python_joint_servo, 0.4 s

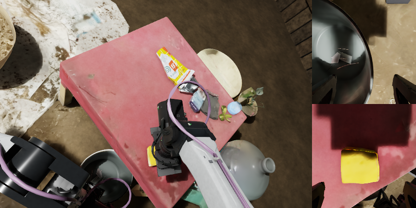R joints 36 93 61 -60 18 85, 245 -197 89, 15 -27 -95, -76 -64 6, 89. L joints -88 151 74 7 -9 0, 36 -134 -187, 17 -33 -93, -99 -8 -15, 61. Camera 1 3 698, 52 -13 -85, 47 -78 41
right.servo_j([0.628, 1.615, 1.060, -1.045, 0.309, 1.487])
right.gripper.move(0.089)
left.servo_j([-1.543, 2.642, 1.292, 0.124, -0.160, -0.003])
left.gripper.move(0.061)

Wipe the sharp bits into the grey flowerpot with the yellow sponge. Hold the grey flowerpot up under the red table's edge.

right.servo_j([0.646, 1.579, 1.169, -1.140, 0.308, 1.515])
left.servo_j([-1.547, 2.540, 1.238, 0.042, -0.157, -0.013])
left.gripper.move(0.062)
